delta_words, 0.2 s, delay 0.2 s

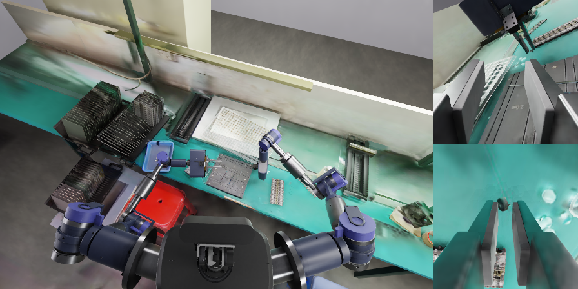R 295 1232 589, 15 99 -4, 17 1 99, 9. L 36 1151 614, 100 6 2, -1 52 -86, 27. Camera 1272, 2 84 54, 100 -2 0

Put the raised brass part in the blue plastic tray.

R left 41 up 49 away 4 tipnear 7 cw 10 tipleft 17 close 7 L right 0 close 1
